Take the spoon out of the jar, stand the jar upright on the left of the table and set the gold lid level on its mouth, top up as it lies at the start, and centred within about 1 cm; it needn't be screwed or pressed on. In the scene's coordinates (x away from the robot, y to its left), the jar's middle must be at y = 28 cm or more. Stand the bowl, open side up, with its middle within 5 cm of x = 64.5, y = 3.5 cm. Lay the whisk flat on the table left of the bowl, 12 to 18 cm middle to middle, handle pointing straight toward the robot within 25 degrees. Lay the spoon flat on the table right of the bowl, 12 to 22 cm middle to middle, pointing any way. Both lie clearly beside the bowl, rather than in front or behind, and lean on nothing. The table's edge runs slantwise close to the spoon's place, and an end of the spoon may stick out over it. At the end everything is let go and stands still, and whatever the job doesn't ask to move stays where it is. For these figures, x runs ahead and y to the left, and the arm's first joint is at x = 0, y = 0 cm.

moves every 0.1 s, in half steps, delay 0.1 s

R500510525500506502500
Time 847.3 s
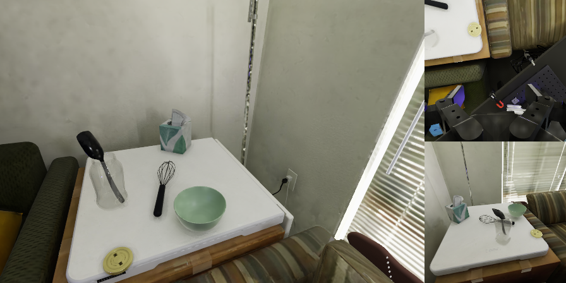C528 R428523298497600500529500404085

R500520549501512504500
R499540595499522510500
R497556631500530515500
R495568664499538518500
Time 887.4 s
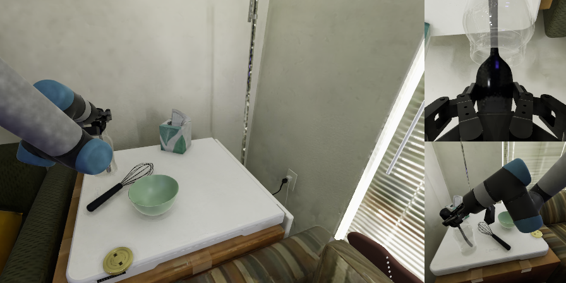C528 R400576427485552584403508478049

R498500500500500500460
R498486501500500500460
R496470501
R496460501
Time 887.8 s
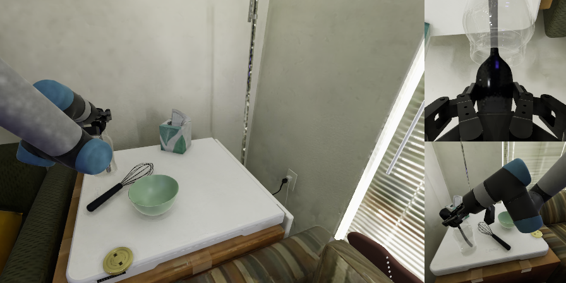C528 R399575427485552584403508478049

R496452501
R498456501
R498462501
R500472502
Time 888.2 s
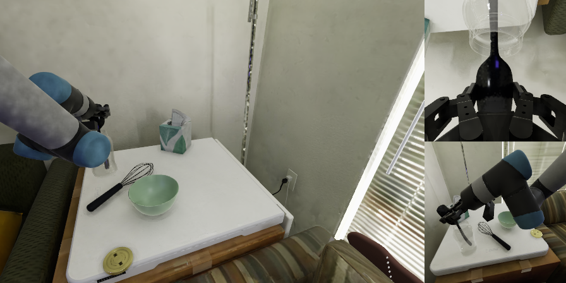C528 R399571427485553584403508478049

R500478500
R502484500
R502488500
R502490500
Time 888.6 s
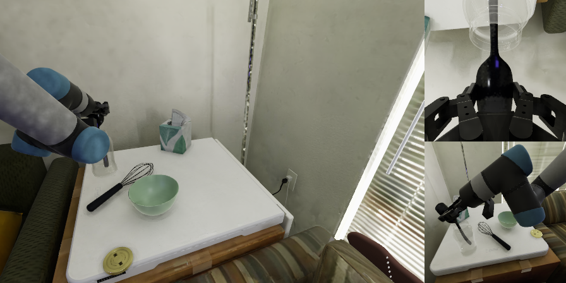C528 R399570427485553584403508478049

R502490500
R502490500
R502492500
R502496500
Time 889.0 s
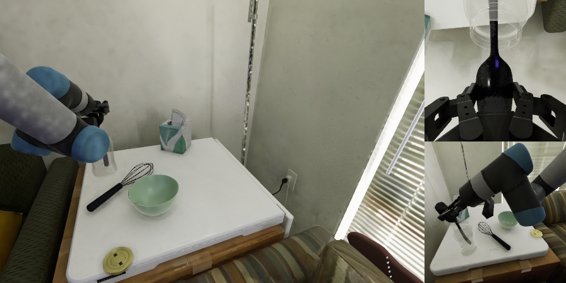C528 R399569427485552584403508478049

hold
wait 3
R498474501
R495446503
R492396506
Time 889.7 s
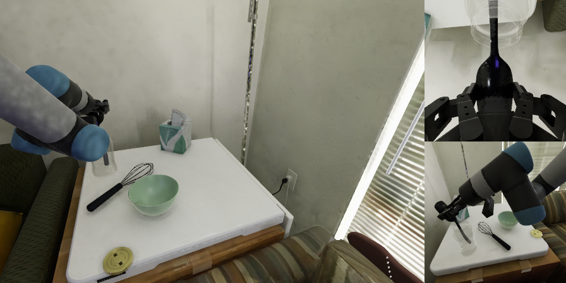C528 R399567428485552584403508478049

R488352507
R483316510
R481294512
R485294509498502501490
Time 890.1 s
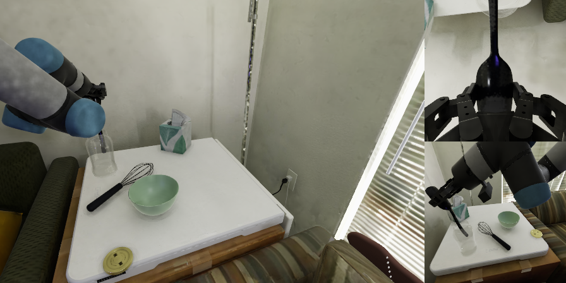C528 R398552429485552584403508478049

R493300504
R525348490490510506490
R555396477483516508490
R601462460474526514490
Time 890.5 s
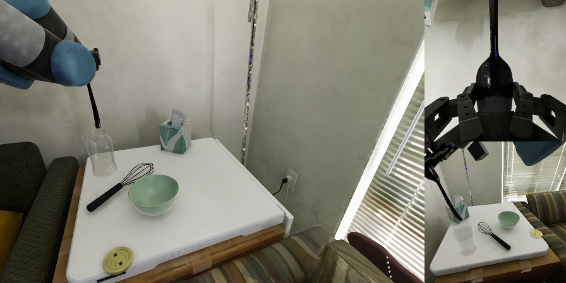C528 R398529429486554583402507479049

R636516446464532518490
R663554436460538521490
R679578428455542522490
R689590424453544523490
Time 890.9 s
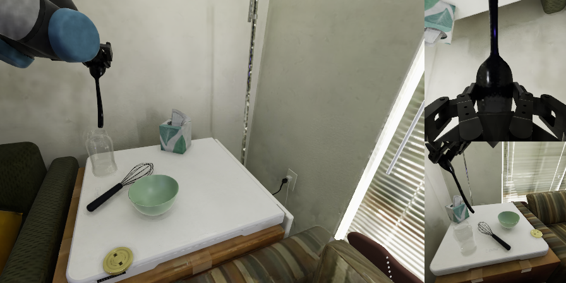C528 R413528424492563577400499491049

R693594423453544523490
R693596421453544523490
R693600421453544523490
R692604419452546525490
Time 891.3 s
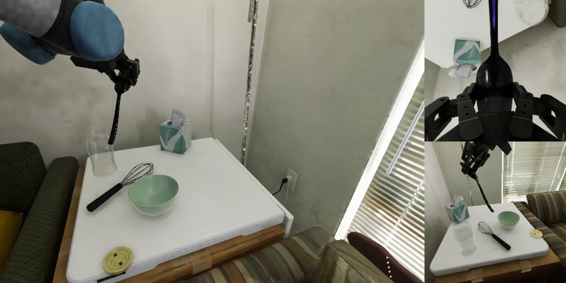C528 R436539415498577564401489510049

R692608419452546525490
R687616416452546525490
R681622414450546524490
R672632410450546524490
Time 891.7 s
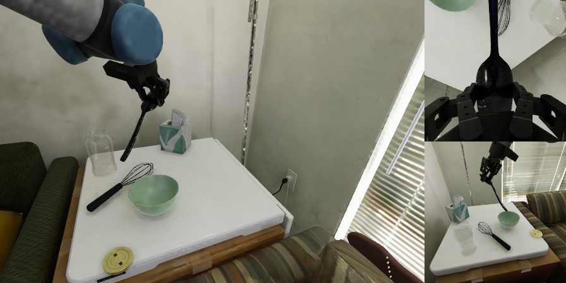C528 R459551405501588548406484531049

R664640408450546524490
R654648405450546524490
R645656403450546524490
R635664400450546524490
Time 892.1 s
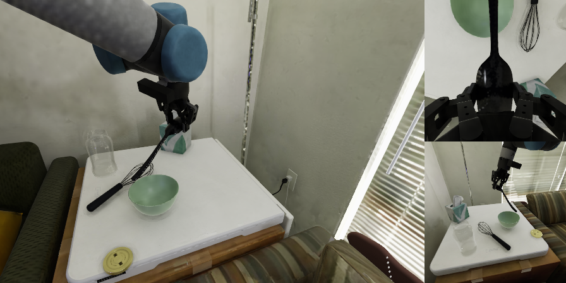C528 R479567395499596529416483552049

R627670400450544524490
R621676399452544525490
R617678398452544525490
R613678399452544525490
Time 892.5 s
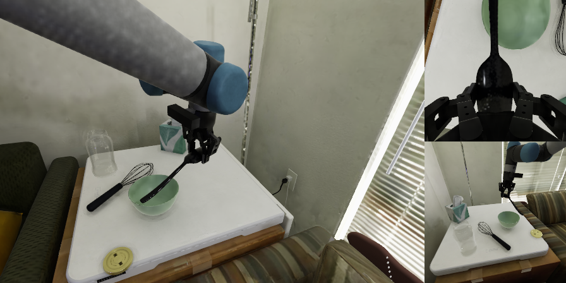C528 R495586383492599510429487569049

R608676400453544523490
R590660416460536519490
R571646431467528514490
R547620452479520511490
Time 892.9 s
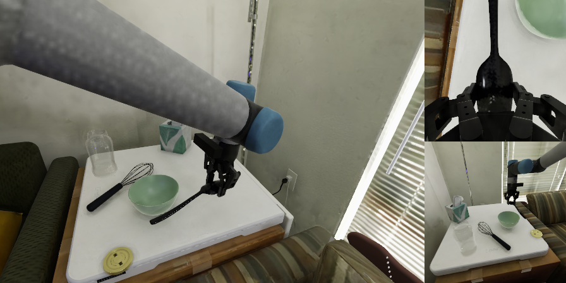C528 R508606372484598494443495582049

R528600470486512507490
R515576481493508504490
R507558489495504503490
R501542494
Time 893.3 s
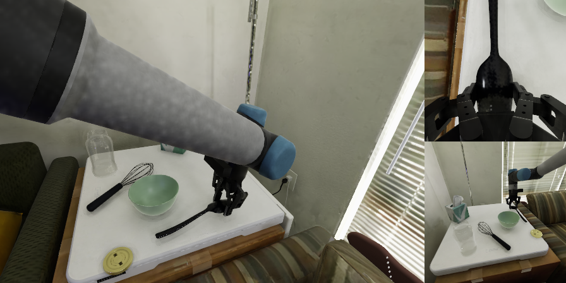C528 R512618367480597489449499586049

R501532496
R499524498
R499518498
R499512498498500500523
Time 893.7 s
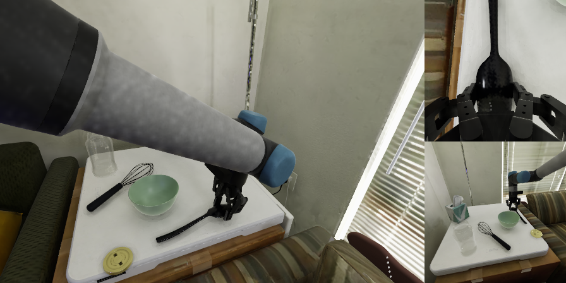C528 R513621367479597488449500586049

R499510498498500500523
R499508498498500500523
R499508498500500500523
R498506500500500502523
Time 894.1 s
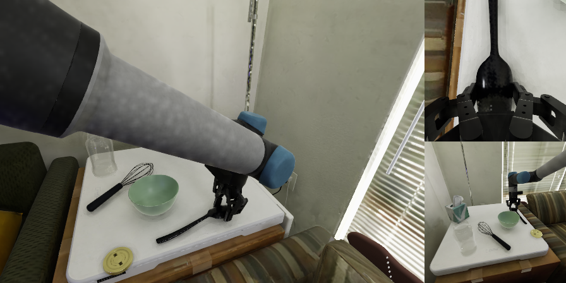C528 R513622367479597488449500586055

R498504500500500502511
hold
hold
hold
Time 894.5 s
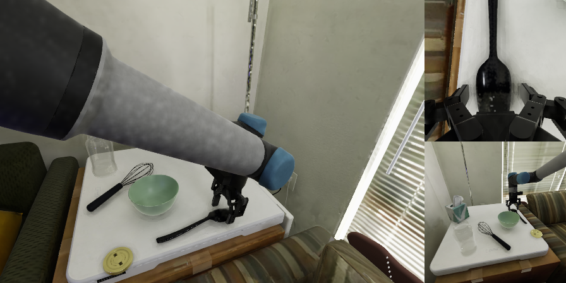C528 R513623367479597487449500586072

hold
hold
R495472497
R489448493500500498500
R457414475503500495500
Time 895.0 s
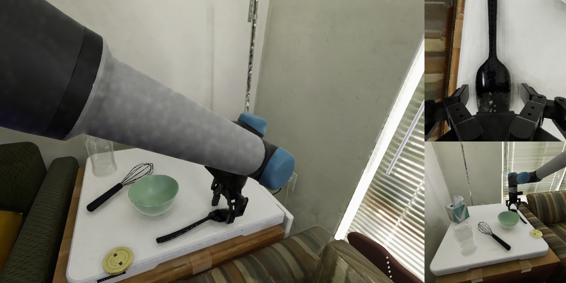C528 R512622367478597487449500586072

R427386455504500491500
R393376435507500487500
R366374418508500485500
R346384407508500484500
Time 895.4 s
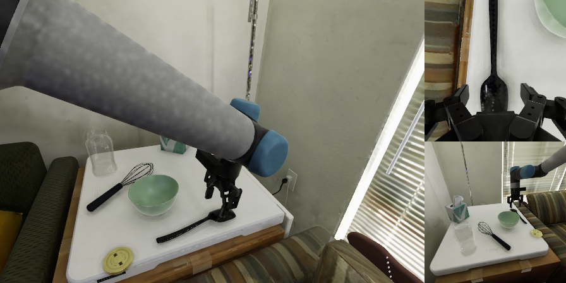C528 R505611362481598489449500586072

R334394400508500484500
R323420393511500482505
R316442387511500482505
R314484387511500482506
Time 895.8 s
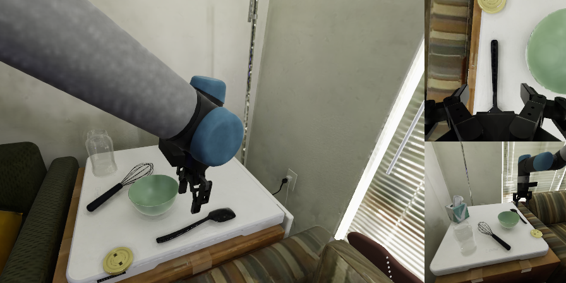C528 R486598351487599493449500586072

R316520387511500482506
R327562394509500482505
R339590401508500484500
R373600422508500485500
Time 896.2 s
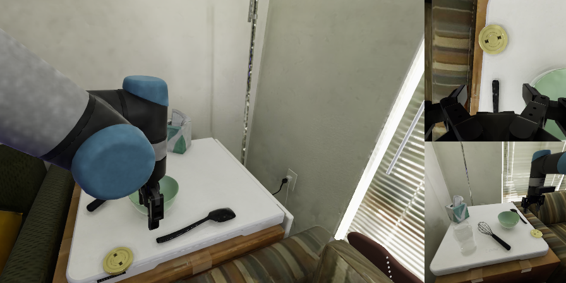C528 R465600338494600497449500586078

R404600440505500489500
R438582461504500493500
R463564476
R479542486
